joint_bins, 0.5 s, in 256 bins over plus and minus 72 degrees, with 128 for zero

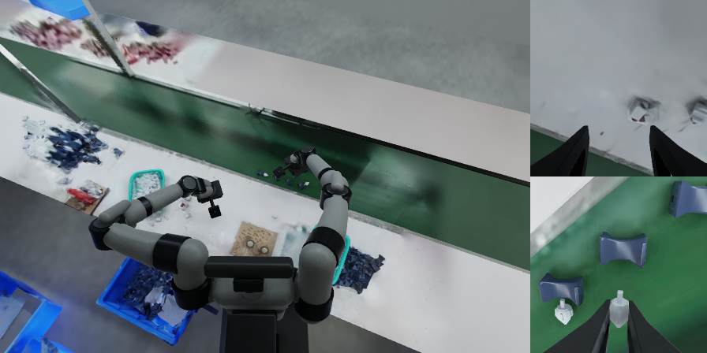R joints -61 17 -72 -44 -17 -10 -63, 546 -158 44, 0 0 -100, 87 50 0, 12. L joints -59 64 -76 -111 -50 -18 -55, 411 208 101, 25 8 -97, -33 94 -1, 42. Camera -136 -44 1198, 50 2 -86, 0 -100 -2

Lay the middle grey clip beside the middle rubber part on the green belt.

128 128 128 127 128 129 128 26 128 128 128 128 128 128 128 122
